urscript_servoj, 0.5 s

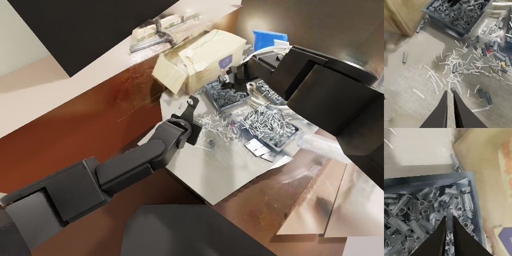R joints -61 4 67 -12 34 39 -34, 737 -108 56, 28 52 -81, 87 22 44, 8. L joints 22 -22 -62 97 30 30 -43, 528 22 92, 63 -35 -69, -49 -87 0, 8. Torso joints 180. Base. Camera 217 25 602, 50 0 -86, 1 -100 0
servoj([-1.0651, 0.0731, 1.1767, -0.2078, 0.5848, 0.6842, -0.5914]) # right
rq_move(233) # right
servoj([0.3851, -0.3794, -1.0823, 1.7007, 0.5269, 0.5307, -0.7429]) # left
rq_move(235) # left
set_torso([0.180])
set_base([0.000, 0.000, 0.0000])

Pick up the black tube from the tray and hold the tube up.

servoj([-1.0271, 0.2559, 1.0963, -0.5663, 0.4820, 0.9764, -0.3410]) # right
rq_move(246) # right
rq_move(232) # left
set_base([0.000, 0.000, 0.0033])
